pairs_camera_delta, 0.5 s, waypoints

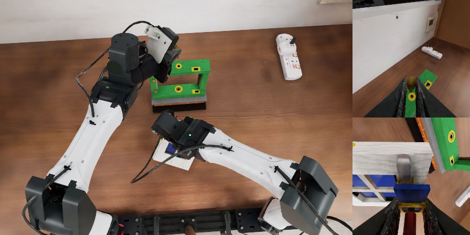R 44 44 810, 8 -12 99, 41 -90 -14, 31. L -2 -183 697, 67 -51 54, 70 67 -23, 12. Camera 909, -1 -36 -93

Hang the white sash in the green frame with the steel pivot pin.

R: position x=+17 y=-25 z=-23 rotation rx=+19.5 ry=-10.5 rz=+13.9 grip=-31 | L: position x=+3 y=+6 z=+28 rotation rx=-3.1 ry=-1.0 rz=+0.5 grip=-12
